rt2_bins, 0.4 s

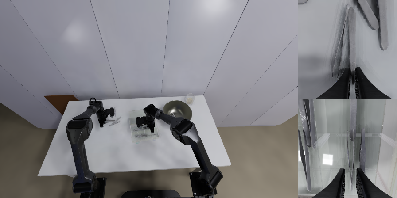R 361 -23 23, -1 -1 -100, 99 14 -2, 14. L 423 330 13, -2 7 -100, -99 -15 1, 5. Camera -85 -7 913, 62 -1 -78, -4 -100 -1

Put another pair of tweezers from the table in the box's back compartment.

0 129 125 163 133 123 124 224 125 121 152 131 124 130 255
